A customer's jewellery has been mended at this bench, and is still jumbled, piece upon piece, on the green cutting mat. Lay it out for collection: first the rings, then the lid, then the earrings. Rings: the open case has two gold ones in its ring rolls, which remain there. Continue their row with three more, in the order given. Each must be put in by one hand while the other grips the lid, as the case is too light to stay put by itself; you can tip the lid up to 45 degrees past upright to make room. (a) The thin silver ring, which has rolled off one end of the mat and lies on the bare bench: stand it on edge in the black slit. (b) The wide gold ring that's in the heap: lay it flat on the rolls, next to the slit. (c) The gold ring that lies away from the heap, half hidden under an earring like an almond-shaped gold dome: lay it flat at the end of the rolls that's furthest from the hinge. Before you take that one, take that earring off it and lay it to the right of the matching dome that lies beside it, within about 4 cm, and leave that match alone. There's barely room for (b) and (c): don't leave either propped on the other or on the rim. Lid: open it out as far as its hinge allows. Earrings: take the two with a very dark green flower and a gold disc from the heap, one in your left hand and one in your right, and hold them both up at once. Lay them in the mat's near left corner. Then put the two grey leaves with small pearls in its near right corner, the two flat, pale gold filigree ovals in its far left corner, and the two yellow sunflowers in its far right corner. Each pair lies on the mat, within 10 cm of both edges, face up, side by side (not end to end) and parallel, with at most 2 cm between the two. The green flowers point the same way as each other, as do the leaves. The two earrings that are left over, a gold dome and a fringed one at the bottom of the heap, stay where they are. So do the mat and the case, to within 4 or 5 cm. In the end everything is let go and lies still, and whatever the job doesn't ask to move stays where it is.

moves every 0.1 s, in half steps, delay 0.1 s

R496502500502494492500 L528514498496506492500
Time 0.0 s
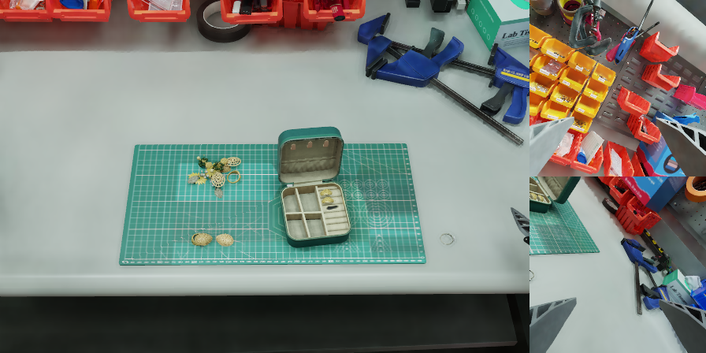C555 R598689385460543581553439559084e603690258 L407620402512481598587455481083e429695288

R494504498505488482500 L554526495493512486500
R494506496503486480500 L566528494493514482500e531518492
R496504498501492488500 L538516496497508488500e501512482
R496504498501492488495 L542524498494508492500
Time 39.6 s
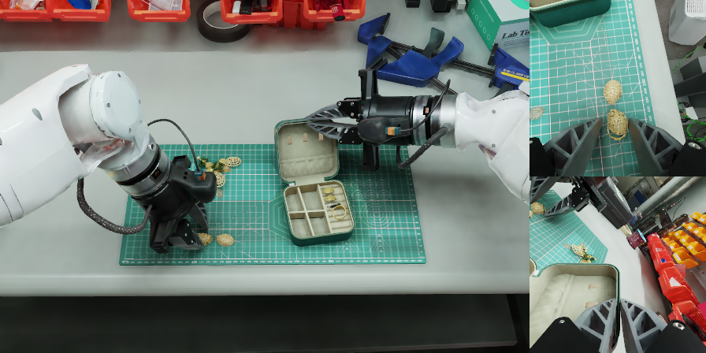C555 R519689414410533527491424565004e586634320 L480711374537593495485501401024e414627310

L500502500498500500494
L500502500500500500494
L502500500500500500494
L500500498500500500495
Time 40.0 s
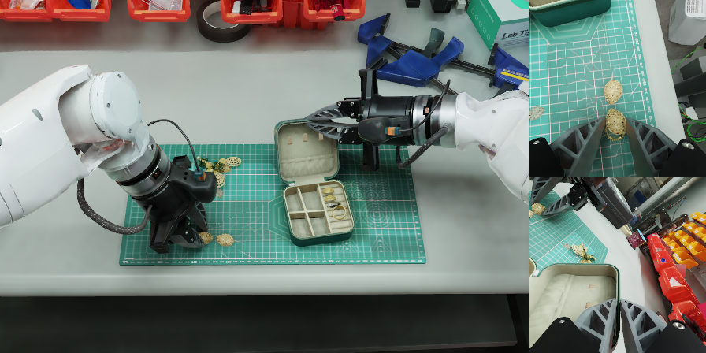C555 R519689414410533527491424565004e586634320 L480712374537593495485500401020e414627310

L500500498500500500495
L500472500500500500507
L500444500
L504456504
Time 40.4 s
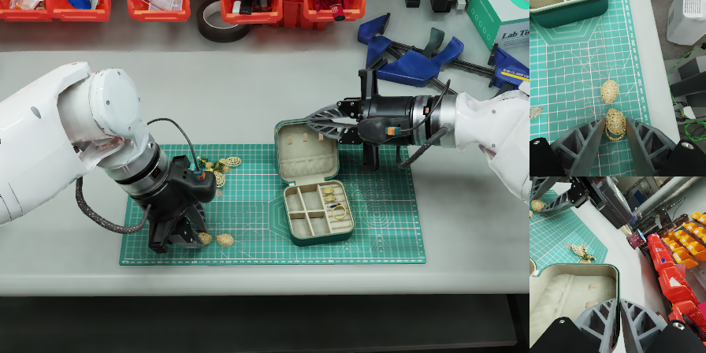C555 R519689414410533527491424565004e586634320 L480707374537593494485499401019e414626310

L502482506
L500498502
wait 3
L502508500
L502518500
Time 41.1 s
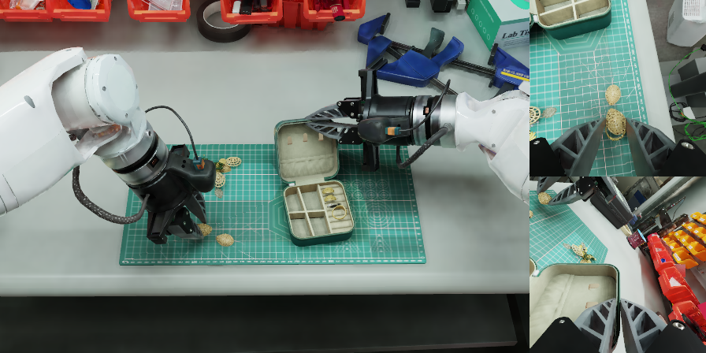C555 R519689414410533527491424565004e586634320 L480706375537593495486501401019e414625310

L500522498
L500520498
L500516498
L500516498
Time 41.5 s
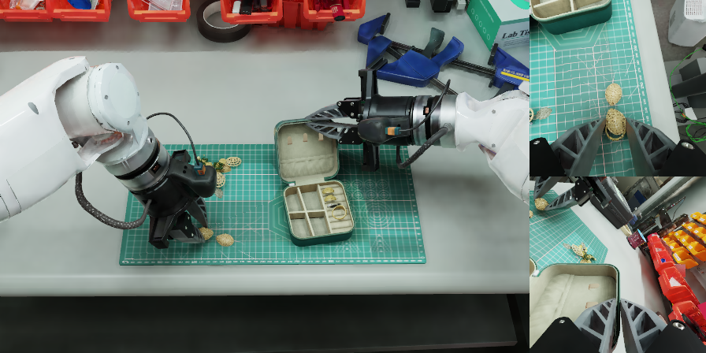C555 R519689414410533527491424565004e586634320 L480709374537593495486500401019e414626310

L500516498
L500514498
L500508498500500500514
L500504500500500500510
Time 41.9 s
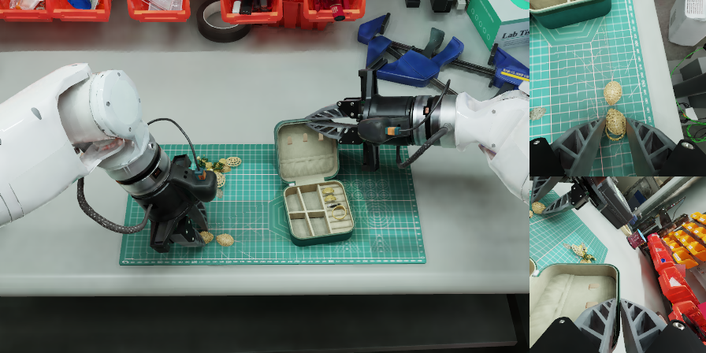C555 R519689414410533527491424565004e586634320 L481711374537593495486500401024e414627310

hold
hold
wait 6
L502500500501502512500
L504500500503504524500
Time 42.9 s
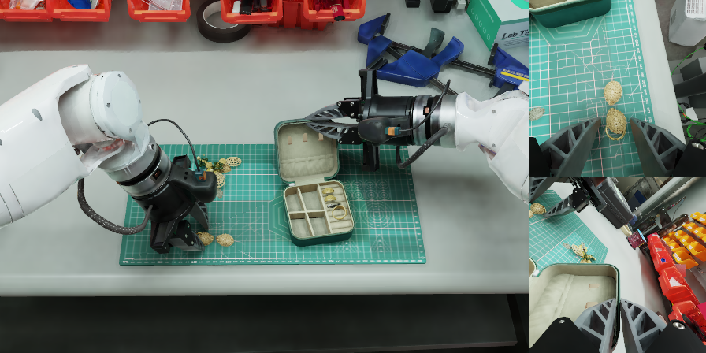C555 R519689414410533527491424565004e586634320 L480712374534594495486500401030e416626311

L508498498504504528500
L506498498504504528500
L504498498503502516495
L502498500502500504495
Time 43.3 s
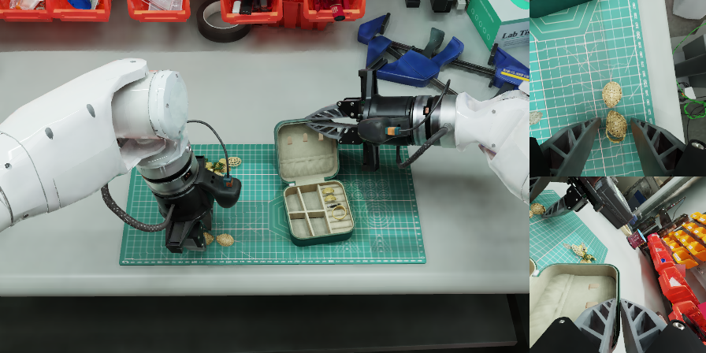C555 R519689414410533527491424565004e586634320 L482712374517598497483500401028e422622314

L498500500500500500494
L498500500500500500494
L498498500500500500494
L500498502500500500494
